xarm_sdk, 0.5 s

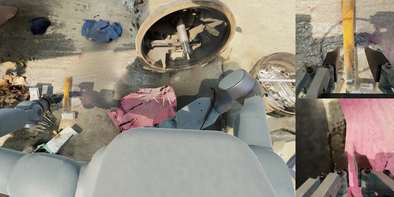R 159 14 14, 1 24 -97, 100 -2 0, 10. L 333 537 121, 46 3 -89, 7 -100 0, 37. Camera 95 33 1187, 22 1 -97, 5 -100 0
right.set_servo_cartesian([158.7, 13.7, 13.8, 179.8, -14.1, 89.1])
right.set_gripper_position(80)
left.set_servo_cartesian([332.5, 537.1, 120.6, 179.7, -27.7, 4.2])
left.set_gripper_position(313)

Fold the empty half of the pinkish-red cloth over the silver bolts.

right.set_servo_cartesian([162.3, 14.0, 30.1, 179.7, -14.1, 89.0])
right.set_gripper_position(0)
left.set_servo_cartesian([332.6, 537.0, 120.7, 179.7, -27.7, 4.2])
left.set_gripper_position(317)
